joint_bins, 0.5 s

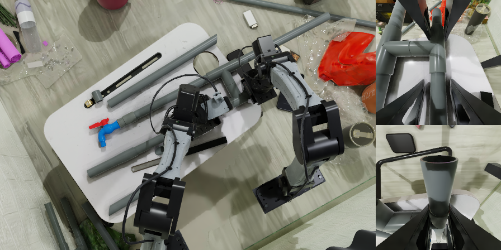R joints -13 106 64 -52 -15 77, 300 -254 18, -1 26 -96, -100 1 1, 33. L joints -40 120 72 -12 31 42, 303 -142 20, -1 -68 -73, -100 1 0, 48. Camera 151 42 1285, 12 -7 -99, -46 -89 0

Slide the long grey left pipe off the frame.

128 128 128 128 128 128 0 128 127 128 128 128 128 125
